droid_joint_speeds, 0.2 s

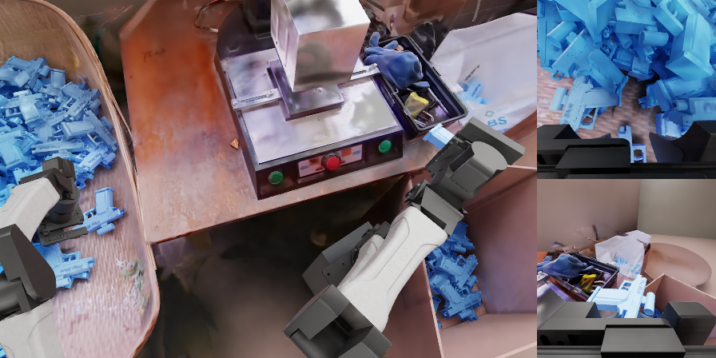R joints -78 30 19 -10 -4 -2, 64 -553 596, 26 -90 -36, -96 -28 0, 34. L joints -11 158 120 -54 -38 -102, 506 280 345, 10 60 -79, 99 -2 11, 73. Camera 22 -54 1186, 34 -22 -91, -53 -85 1

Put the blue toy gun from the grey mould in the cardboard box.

[-0.94, 0.54, 0.21, -0.06, 0.11, 0.16, 1.00, -0.10, 0.04, 0.00, 0.01, 0.02, -0.13, 0.02]
